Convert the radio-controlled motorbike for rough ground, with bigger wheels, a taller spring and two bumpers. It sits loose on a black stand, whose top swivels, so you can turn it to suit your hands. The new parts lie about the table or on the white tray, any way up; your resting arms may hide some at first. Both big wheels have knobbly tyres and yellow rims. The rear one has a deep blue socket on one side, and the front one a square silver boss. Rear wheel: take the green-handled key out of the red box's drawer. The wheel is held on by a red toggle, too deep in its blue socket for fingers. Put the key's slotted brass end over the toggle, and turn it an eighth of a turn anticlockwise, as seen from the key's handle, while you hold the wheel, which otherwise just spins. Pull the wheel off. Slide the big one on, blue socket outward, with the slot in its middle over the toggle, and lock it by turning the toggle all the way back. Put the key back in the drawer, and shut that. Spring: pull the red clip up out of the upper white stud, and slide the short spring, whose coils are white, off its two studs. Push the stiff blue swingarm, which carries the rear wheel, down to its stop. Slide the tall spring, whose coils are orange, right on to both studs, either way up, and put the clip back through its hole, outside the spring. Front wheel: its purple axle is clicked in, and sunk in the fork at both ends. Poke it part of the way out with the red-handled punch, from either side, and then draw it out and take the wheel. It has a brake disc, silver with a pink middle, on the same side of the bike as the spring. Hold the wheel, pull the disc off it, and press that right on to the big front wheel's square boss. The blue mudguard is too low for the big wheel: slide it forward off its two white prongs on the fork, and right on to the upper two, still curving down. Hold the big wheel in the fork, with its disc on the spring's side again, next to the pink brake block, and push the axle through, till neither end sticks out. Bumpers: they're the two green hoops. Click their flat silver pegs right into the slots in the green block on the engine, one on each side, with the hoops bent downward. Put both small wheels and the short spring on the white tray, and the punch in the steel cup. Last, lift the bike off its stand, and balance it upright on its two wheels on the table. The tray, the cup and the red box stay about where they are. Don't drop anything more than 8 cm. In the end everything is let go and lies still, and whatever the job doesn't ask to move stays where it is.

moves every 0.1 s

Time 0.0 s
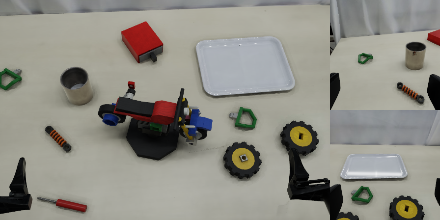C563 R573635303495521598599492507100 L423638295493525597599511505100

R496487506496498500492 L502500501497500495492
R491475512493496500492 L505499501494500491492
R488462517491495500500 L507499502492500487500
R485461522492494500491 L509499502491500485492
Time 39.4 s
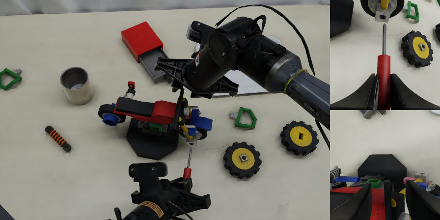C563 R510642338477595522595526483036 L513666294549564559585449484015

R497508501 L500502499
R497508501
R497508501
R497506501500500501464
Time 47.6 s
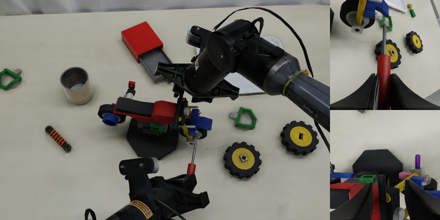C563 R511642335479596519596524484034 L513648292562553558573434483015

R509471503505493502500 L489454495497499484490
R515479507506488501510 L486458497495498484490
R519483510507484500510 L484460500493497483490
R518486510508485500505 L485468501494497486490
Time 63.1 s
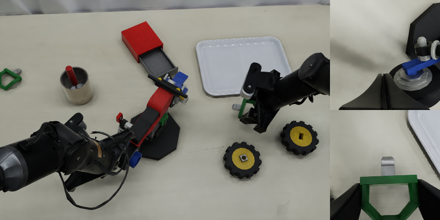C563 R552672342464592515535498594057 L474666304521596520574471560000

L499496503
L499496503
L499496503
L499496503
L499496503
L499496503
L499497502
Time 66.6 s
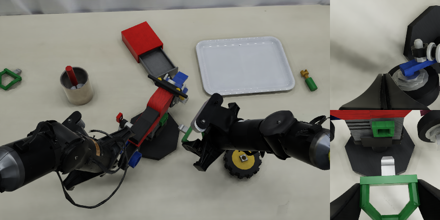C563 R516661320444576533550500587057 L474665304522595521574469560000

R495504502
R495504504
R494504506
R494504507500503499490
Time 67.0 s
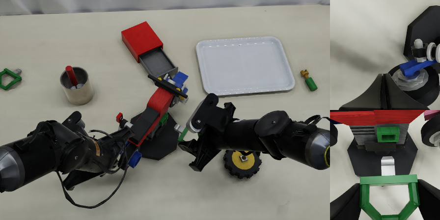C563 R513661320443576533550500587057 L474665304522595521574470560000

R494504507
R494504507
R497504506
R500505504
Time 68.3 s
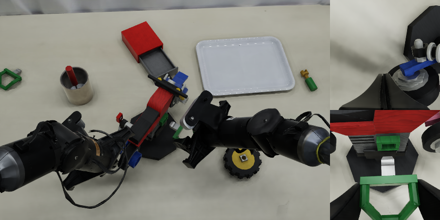C563 R511661321444576534551500586057 L474665304522595521574470560000

R502504502
R501502501
hold
hold
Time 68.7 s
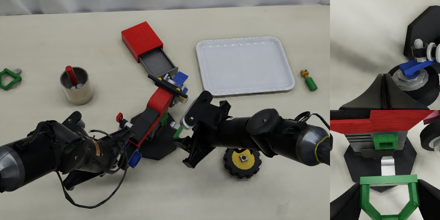C563 R511662322445576534552499585057 L474665304522595521574470560000

hold
R498500501
R495499503
R493498504500499501490
R495498503
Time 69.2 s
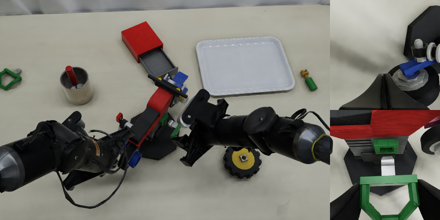C563 R510661323445576534552499586057 L474665304522595521574470560000

R498499501
hold
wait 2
R496500502
R492500504
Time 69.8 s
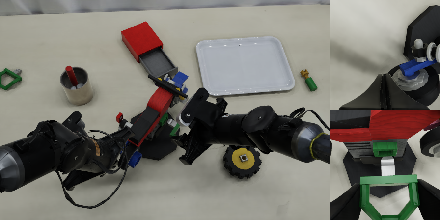C563 R509661323445576534552499586057 L474665304522595521574470560000

R490499506
R489499506
R490499505
R490499505
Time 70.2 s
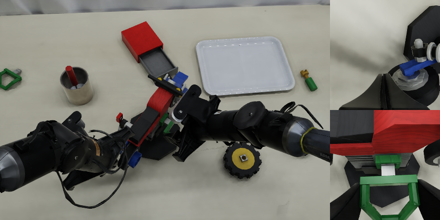C563 R505661325444576534551500586057 L474665304522595521574470560000

R492499504
R492500504
R492500505
R492501505
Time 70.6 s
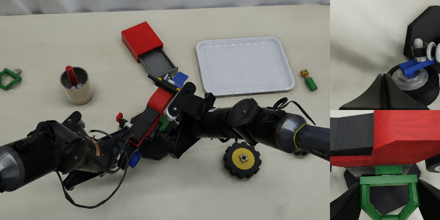C563 R503662326444576534551500586057 L474665304522595521574470560000

R495501503
R496500502
R496500502
R496500502
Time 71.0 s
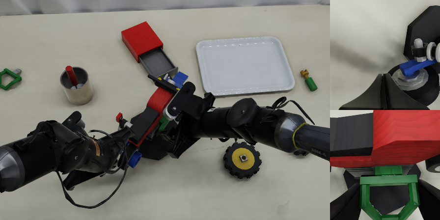C563 R503662326444576534551500586057 L474665304522595521574470560000

R496500502
R496500502
R496500502
R496499502
R496500502
R496500502
R496500502
R496499502
R496499502
R498499501501501500490 L503486495505503495514
R500498500501501499490 L506472490510507490507
R500498500501501499515 L511468486513512488505
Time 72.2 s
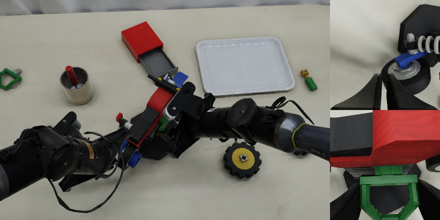C563 R503662326445576534552500585058 L474660303528592527574461555008

R500498501501501499515 L516470483513515488500
R500498501501500499513 L519475482513517489507
R500498501 L519477482514518489505
R510487497 L519478483515517490507
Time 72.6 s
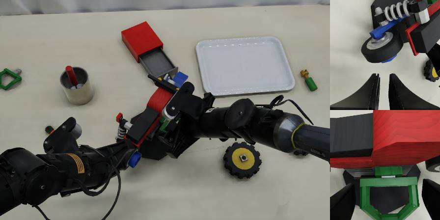C563 R503662326446577534552499585071 L479651297545583534576445534014

R519477492502501500500 L518478484515517490505
R517479491 L513484490511512493500
R526491500501505497496 L510486491510510495505
R534500509501509495500 L510486490511510495505
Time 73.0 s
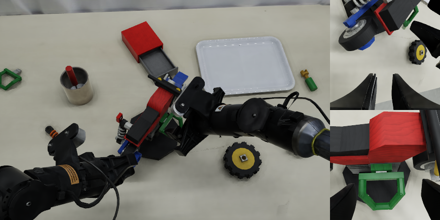C563 R508655326447576538554496584069 L483646293556574537575436516021

R537502513501511495500 L509487490511510495500
R540502518504512495493 L508487491512510495505
R541501521505512495493 L507487492512509495505
R543501523506513494500 L507486492513509495500
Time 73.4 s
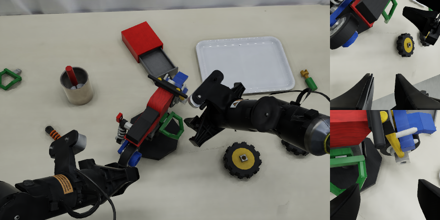C563 R519656333456577546563490577061 L486642291564566540572431499026

R534501517505510496500 L505489494510507497500
R534500516505510496494 L504490494510506497505
R537499517506511496494 L503489494511506497505
R542498520507513495500 L503488493513507497500
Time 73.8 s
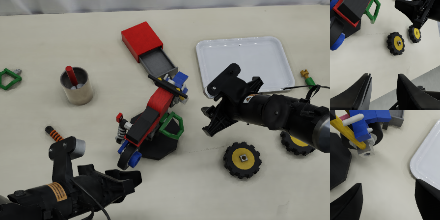C563 R530656340465576555570483569056 L487639288569559543569429486031

R534498515506510496500 L502491495510505498500
R534497515506509497494 L501492496511505498505
R537496516506510497494 L499492496512505499505
R543496518507511496500 L498491496514505499500
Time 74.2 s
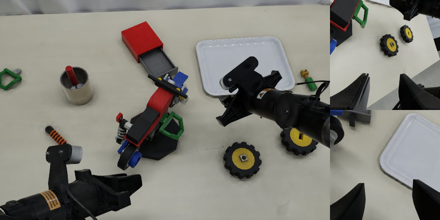C563 R541655346474573563577476560050 L486636287572553546567431473035

R534497513506509497500 L499492497511504499500
R534497512506509497494 L497494498511504500500
R537498512506509497494 L495495498513504501500
R543497515507511497500 L493496498515504502500
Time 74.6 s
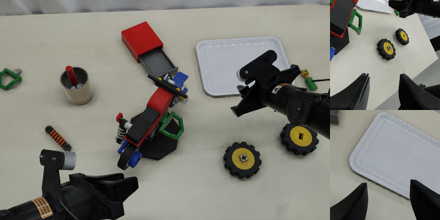C563 R551653352483569570581469550045 L485635286573547549566435463035

R534499511506508498500 L495497499512503502500
R535500510506508498494 L494499500512502504500
R538500510506508499494 L492501500513502506500
R544499512507508499500 L490503501514501507500
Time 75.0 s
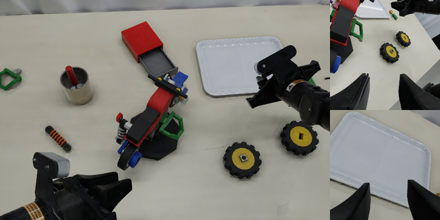C563 R563652357491564576585464540039 L482635286573543553568444452035

R533499509505506500500 L493502501510500506500
R532500507505505500500 L491504502509499508500
R535501508505505501500 L489507503509499510500
R542501510507506502500 L486511504510500512500
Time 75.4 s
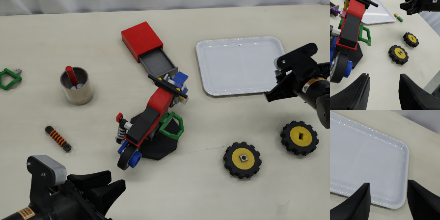C563 R575652361497560580587462532039 L479637287569543558572455447035

R531501507505504502500 L490509503507500509500
R530502506505503503500 L491511502507501511500
R533504505504503505500 L491513503507501513500
R537505506505502506500 L490515504506500514500
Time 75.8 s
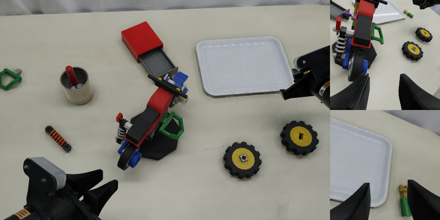C563 R586654363499556583589463526039 L475640288563547562577469445035

R536510503503501508500 L490517505505500515500
R535514500502500510500 L491520506504500517500
R530515498500499511500 L493520505502500517500
R527519493498498513500 L496520506500499517500
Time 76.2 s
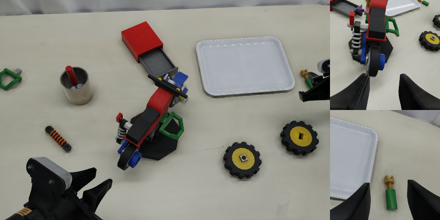C563 R598659364495556583593472525039 L471645290554554565582484445035

R525523489497498515500 L499520507499499516500
R522524487496498515500 L502517508499499514500
R517524487495498514500 L506515510499499510500
R512521489496498512500 L508513511499499507500
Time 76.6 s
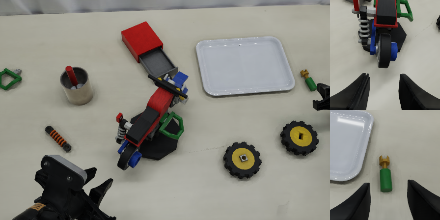C563 R606667360485559579596488527039 L471652293543563564585496447035

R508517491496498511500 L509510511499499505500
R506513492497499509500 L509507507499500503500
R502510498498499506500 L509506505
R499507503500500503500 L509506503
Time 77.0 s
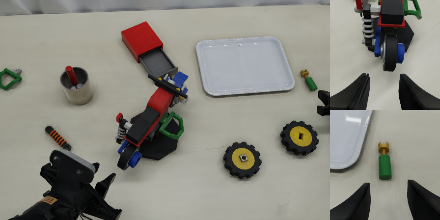C563 R608672359480561577596496528039 L471654296539565565586500448035

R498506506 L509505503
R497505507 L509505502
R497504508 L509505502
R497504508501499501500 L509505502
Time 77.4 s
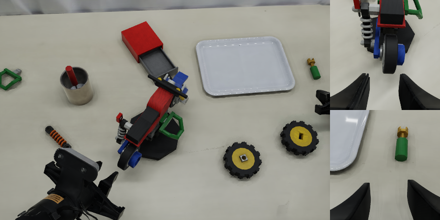C563 R608674360480561577596498527039 L472656297539565565586500448035

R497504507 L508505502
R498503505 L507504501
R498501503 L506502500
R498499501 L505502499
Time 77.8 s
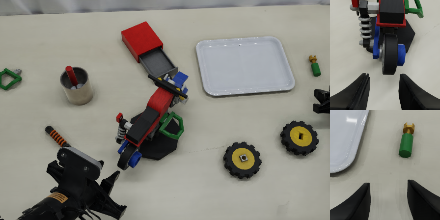C563 R608676362479561577596498527039 L473657297539565565586500448035

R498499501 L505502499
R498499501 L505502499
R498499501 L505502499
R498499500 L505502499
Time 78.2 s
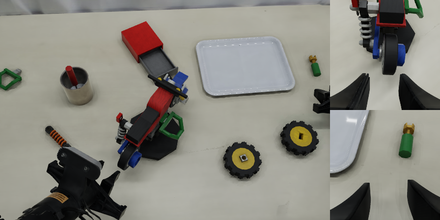C563 R608676362479561577596498527039 L473657298539565565586500448035

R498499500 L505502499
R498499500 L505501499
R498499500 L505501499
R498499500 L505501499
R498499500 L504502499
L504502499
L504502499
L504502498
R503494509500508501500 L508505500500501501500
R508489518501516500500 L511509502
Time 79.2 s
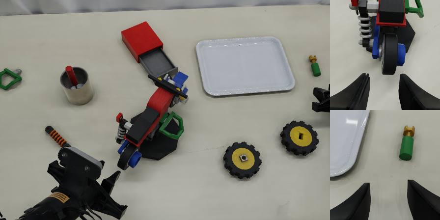C563 R607675364481560578597499525039 L473658298539566565586500448035

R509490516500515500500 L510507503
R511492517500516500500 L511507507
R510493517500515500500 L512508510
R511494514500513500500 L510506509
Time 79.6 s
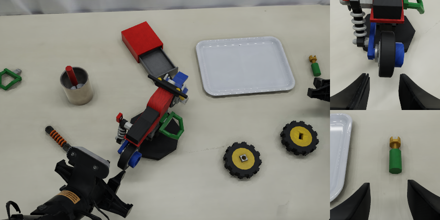C563 R609673369493560580600500508039 L476661299539566564585501448035

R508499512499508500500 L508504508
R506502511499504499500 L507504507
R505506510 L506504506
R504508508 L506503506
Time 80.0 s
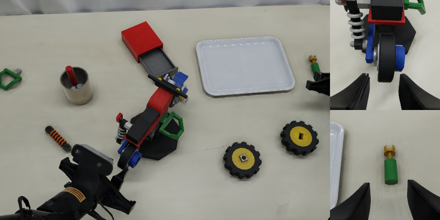C563 R610673373497559581600500504039 L477663301539566564585501448035

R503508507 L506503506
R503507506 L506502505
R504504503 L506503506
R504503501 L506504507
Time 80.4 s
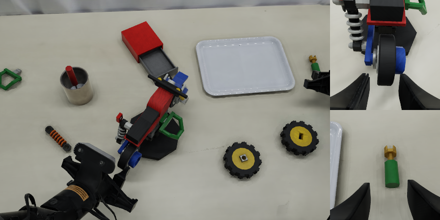C563 R610675375497559580600500504039 L478664302539566564585501448035

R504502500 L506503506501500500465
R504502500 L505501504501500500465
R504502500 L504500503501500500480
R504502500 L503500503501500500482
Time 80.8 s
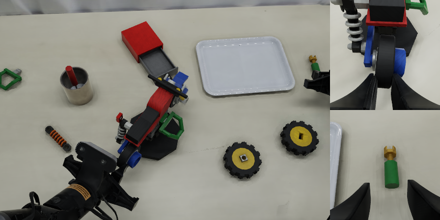C563 R610675375497559580600500504039 L478664303539566564585501448018

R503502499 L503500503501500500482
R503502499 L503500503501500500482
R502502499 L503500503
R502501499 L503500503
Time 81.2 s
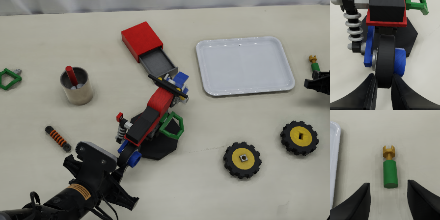C563 R610675375498560580600500503039 L478664303539566565585501448018

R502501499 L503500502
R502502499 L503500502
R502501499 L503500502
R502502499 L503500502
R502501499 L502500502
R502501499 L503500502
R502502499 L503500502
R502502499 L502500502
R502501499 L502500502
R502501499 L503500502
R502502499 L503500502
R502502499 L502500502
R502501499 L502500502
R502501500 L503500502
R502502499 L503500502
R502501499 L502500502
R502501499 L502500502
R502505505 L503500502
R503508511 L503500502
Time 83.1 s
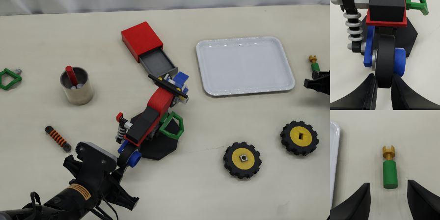C563 R610675376498560580600499503039 L478664303539566565585501448018

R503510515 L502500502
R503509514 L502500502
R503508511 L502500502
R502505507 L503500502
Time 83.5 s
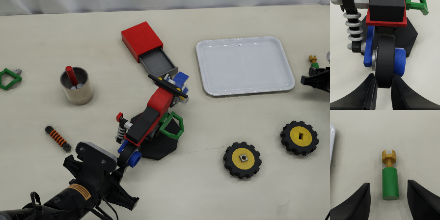C563 R610678380497560580600499504039 L478664303539566565585501448018

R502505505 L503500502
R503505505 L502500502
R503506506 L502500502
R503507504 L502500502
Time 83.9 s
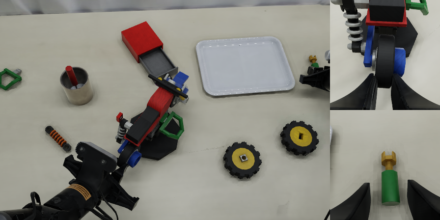C563 R610680382498560580600499504039 L478664303539566565585501448018

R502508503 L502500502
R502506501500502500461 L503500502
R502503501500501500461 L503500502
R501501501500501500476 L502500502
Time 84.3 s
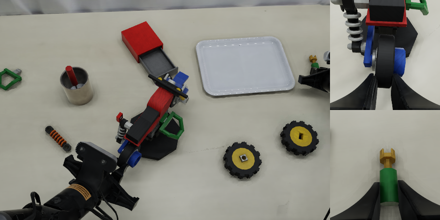C563 R611682383498560580600499502018 L478664303539566565585501448018

R500500500500500500482 L502500502
R500500500500500500482 L502500502
R500500500500500500482 L503500502
L502500502
L502500502
L502500502
L503500502
L502500502
L502499502
L502500502
L503500502
L502500502
L502500502
L502500502
L502499502
L502500502
R500485500 L502500502
R500470499 L502500502
R495457499 L503500502
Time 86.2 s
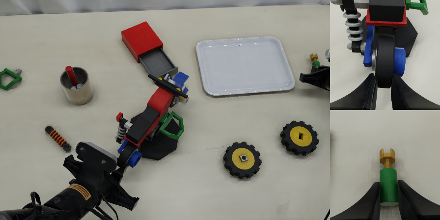C563 R611678383498560580600500502018 L478664303539566565585501448018

R490449499501498500490 L503500502
R473450498503495500490 L502500502
R459454496505493501490 L502500502
R448459492506491501490 L502500502
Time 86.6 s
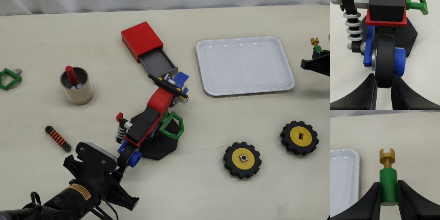C563 R602662382494557582600499508018 L478664303539566565585501448018

R443462488507491502490 L502499502
R449465487507491503490 L502499502
R455468488507492503490 L502500502
R459471488506492503490 L503500502
